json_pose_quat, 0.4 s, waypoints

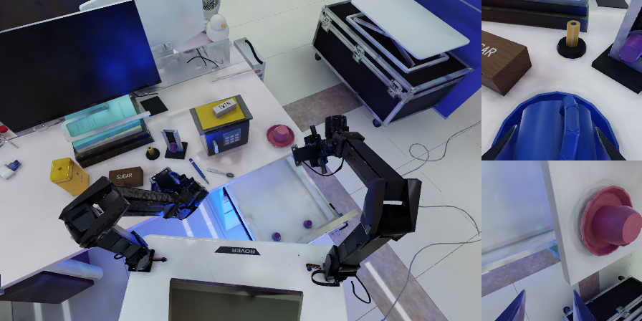R 397 -238 92, 40 24 -88, 83 30 46, 37. L 260 271 40, 67 57 -47, 66 -75 1, 63. Camera -105 -2 873, 50 1 -87, 6 -100 2
{"right": {"position": [0.397, -0.238, 0.092], "rotation": [0.101, 0.550, 0.799, 0.221], "gripper": 0.037}, "left": {"position": [0.260, 0.271, 0.040], "rotation": [0.175, -0.803, -0.304, -0.483], "gripper": 0.063}}

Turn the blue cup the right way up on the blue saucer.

{"right": {"rotation": [0.098, 0.551, 0.799, 0.220], "gripper": 0.036}, "left": {"position": [0.262, 0.273, 0.042], "rotation": [0.140, -0.856, -0.321, -0.380], "gripper": 0.074}}
